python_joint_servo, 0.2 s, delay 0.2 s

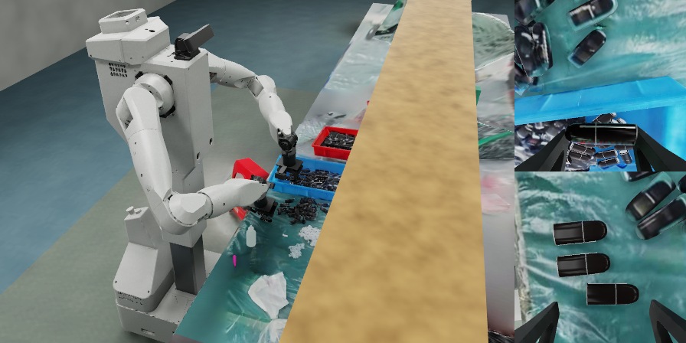R joints -55 -43 97 110 -41 -48 15, 395 0 45, 3 39 -92, 99 -11 -2, 73. L joints 40 52 -68 -112 -41 48 90, 451 200 106, 4 15 -99, -99 15 -2, 51. Camera 884 -1455 1307, -28 78 -56, 94 34 0
right.servo_j([-0.966, -0.756, 1.689, 1.916, -0.708, -0.833, 0.258])
right.gripper.move(0.073)
left.servo_j([0.707, 0.913, -1.184, -1.963, -0.714, 0.838, 1.566])
left.gripper.move(0.051)

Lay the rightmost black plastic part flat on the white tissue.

right.servo_j([-0.924, -0.733, 1.666, 1.851, -0.631, -0.801, 0.301])
right.gripper.move(0.074)
left.gripper.move(0.010)
